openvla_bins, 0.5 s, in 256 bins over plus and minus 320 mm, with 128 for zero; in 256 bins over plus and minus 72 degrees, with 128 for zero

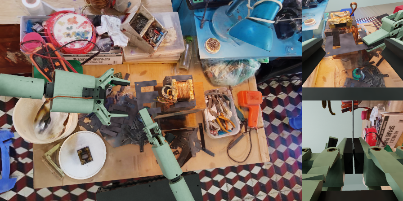R -22 42 648, -44 -89 9, -16 18 97, 2. L -66 -4 604, 84 10 53, -5 99 -10, 73. Camera 907, 15 -17 -97

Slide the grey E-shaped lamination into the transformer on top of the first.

128 123 128 128 129 131 0 126 123 128 126 136 120 255
